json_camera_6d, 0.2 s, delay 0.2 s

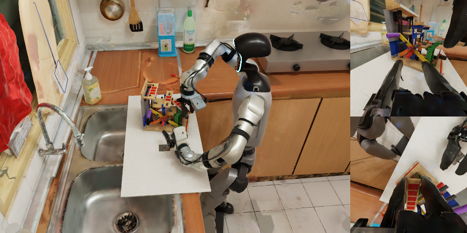R 55 -19 1289, 0 76 65, -84 35 -41, 27. L -20 61 1260, -41 -58 71, 91 -28 29, 40. Camera 919, 0 -77 -64
{"right": {"position": [0.055, -0.019, 1.289], "rotation": [0.538, 0.546, -0.642, -0.843, 0.349, -0.409], "gripper": 0.027}, "left": {"position": [-0.020, 0.061, 1.260], "rotation": [-0.029, -0.766, -0.642, 0.914, -0.280, 0.294], "gripper": 0.040}}

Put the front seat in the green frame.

{"right": {"position": [0.050, -0.018, 1.287], "rotation": [0.451, 0.571, -0.686, -0.893, 0.290, -0.345], "gripper": 0.000}, "left": {"position": [-0.020, 0.061, 1.260], "rotation": [-0.028, -0.765, -0.644, 0.914, -0.280, 0.294], "gripper": 0.040}}
